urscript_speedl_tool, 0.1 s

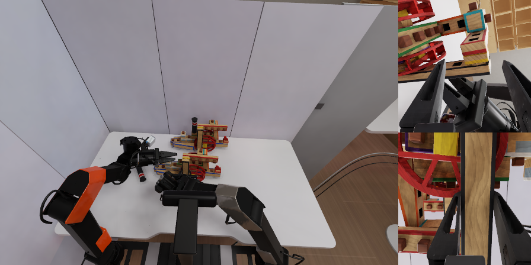R -39 678 401, 4 50 86, -100 -1 5, 31. L -92 605 431, 96 17 22, 23 -94 -24, 59. Camera 808, 3 72 70, 100 -4 0

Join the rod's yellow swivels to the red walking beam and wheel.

speedl(in_tool([0.000, 0.000, 0.000, 0.00, 0.00, 0.00]), a=5) # right
rq_move(255) # right
speedl(in_tool([0.017, -0.020, -0.036, 0.26, -0.10, 0.62]), a=5) # left
rq_move(97) # left
